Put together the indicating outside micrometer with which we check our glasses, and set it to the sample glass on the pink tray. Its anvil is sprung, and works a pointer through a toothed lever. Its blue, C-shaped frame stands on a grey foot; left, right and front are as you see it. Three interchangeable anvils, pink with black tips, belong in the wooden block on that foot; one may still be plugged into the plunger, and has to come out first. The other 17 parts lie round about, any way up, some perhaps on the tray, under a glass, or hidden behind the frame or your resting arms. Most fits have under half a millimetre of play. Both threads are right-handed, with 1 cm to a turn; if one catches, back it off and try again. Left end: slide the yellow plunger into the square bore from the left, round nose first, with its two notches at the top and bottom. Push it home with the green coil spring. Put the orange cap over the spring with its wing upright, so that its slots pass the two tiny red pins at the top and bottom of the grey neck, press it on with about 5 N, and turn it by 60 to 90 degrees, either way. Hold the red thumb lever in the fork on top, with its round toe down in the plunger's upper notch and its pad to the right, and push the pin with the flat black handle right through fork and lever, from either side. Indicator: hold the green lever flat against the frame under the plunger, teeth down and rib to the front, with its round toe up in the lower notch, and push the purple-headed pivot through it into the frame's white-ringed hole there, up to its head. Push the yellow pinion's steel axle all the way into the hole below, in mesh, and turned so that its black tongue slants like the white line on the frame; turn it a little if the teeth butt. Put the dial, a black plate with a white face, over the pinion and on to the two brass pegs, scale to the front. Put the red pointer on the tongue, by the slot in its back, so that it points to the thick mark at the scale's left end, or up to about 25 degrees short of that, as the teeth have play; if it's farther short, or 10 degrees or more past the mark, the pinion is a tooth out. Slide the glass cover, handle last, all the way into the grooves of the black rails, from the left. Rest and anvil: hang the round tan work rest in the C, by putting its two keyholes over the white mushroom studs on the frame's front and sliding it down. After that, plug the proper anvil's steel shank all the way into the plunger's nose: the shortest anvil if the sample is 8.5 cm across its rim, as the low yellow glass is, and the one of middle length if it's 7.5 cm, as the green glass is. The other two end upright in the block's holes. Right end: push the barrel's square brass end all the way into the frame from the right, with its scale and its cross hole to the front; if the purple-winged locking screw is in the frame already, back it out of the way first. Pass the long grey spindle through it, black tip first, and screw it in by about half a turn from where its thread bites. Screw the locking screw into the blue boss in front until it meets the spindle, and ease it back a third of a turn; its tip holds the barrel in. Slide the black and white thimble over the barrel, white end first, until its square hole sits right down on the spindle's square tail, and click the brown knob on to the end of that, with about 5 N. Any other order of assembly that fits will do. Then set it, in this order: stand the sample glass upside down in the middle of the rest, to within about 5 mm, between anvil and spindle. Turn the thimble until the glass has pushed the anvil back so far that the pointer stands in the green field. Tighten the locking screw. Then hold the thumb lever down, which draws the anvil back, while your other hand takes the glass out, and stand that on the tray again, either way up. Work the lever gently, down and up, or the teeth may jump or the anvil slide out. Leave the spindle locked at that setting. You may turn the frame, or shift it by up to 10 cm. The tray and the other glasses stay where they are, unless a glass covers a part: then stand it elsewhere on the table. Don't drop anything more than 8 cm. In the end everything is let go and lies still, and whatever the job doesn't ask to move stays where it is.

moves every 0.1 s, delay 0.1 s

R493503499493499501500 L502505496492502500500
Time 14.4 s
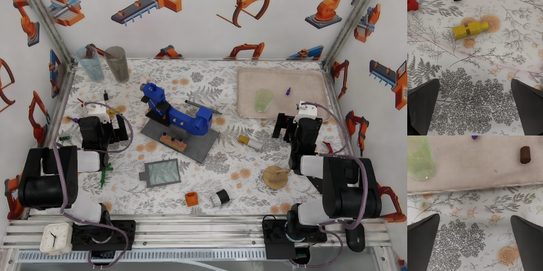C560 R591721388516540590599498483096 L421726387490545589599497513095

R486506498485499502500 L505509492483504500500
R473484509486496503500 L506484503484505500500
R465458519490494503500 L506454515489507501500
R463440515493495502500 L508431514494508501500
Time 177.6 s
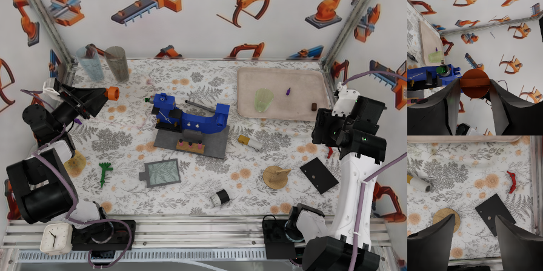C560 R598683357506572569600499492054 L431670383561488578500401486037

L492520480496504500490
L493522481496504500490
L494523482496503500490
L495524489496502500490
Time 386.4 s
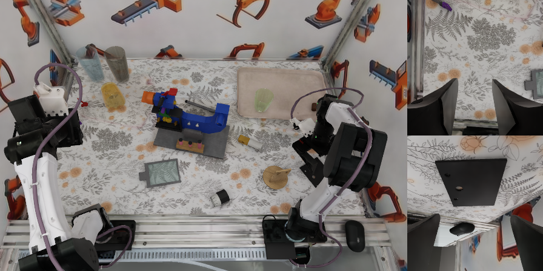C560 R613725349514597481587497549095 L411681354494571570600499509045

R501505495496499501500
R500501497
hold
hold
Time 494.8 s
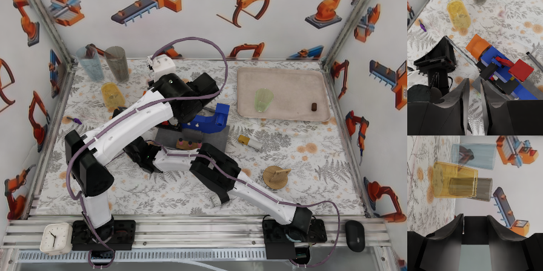C560 R428715395434507575492400501030 L473669377449546573584509553015

hold
hold
hold
hold
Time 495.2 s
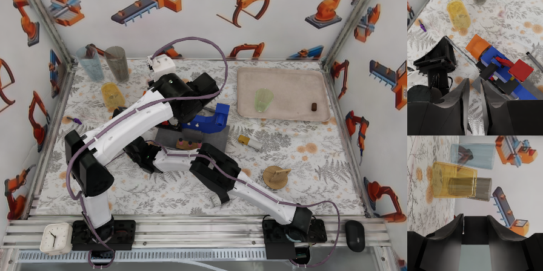C560 R428714395434506575492400501030 L473669377449546573584509553015

R500502501
R501502501
hold
hold
hold
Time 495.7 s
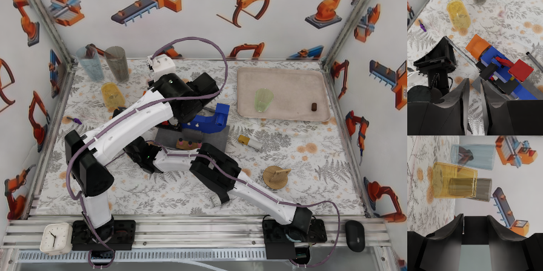C560 R428715394433506574492400501030 L473669377449546573584509553015

hold
R500502500
R500502501498501500500
R500502501
R501502502
R500501502497501501500
R500501502497501501500
R500499501498500502500
R500496501499500503500
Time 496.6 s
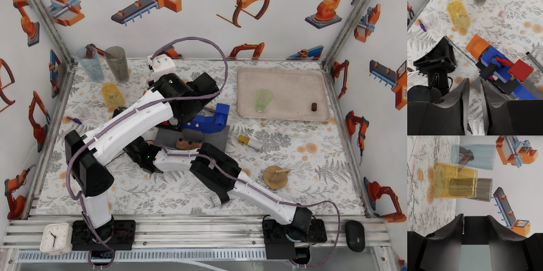C560 R428714394433506574493400502030 L473669377449546573584509553015

R500496501499500503500
R501495501499500503500
R501494501500501504500
R502494501500501504500
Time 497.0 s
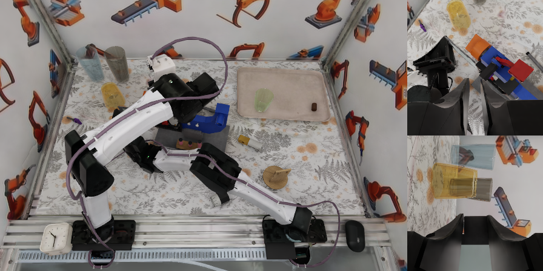C560 R428714394433506574494400503030 L473669377449546573584509553015

R502493501500501504500
R502492500501500505500
R503492500501500505500
R503491501501500506500
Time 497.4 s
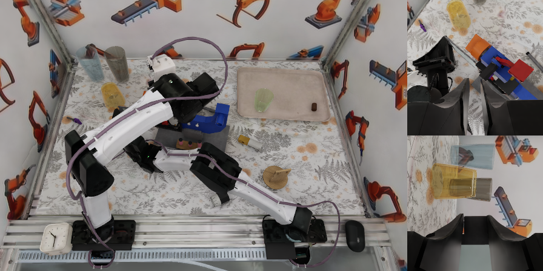C560 R428714394433505574496400503030 L473669377449546573584509553015

R503493501501501505500
R503493501501501504500
R504494501501501503500
R505494501501501503500
